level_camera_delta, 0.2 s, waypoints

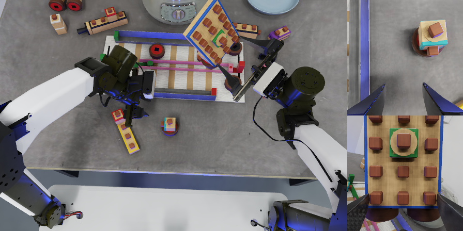R 132 559 368, -74 1 67, 61 -40 68, 77. L -84 732 302, 42 91 -1, -8 2 -100, 40. Camera 795, -1 94 35, 100 1 0

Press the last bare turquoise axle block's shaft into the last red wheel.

R500500500500500500459 L484497532506509530512
